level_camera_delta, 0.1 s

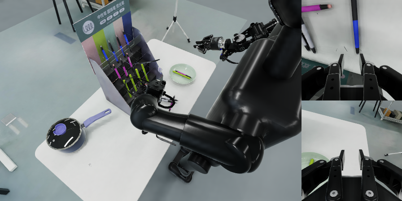R 299 653 862, -65 49 58, 52 -27 81, 30. L 14 803 467, -3 98 20, -41 17 -90, 32. Camera 860, 0 84 55, 100 0 0

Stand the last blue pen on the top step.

R500500500500500500499 L503520495491493491499
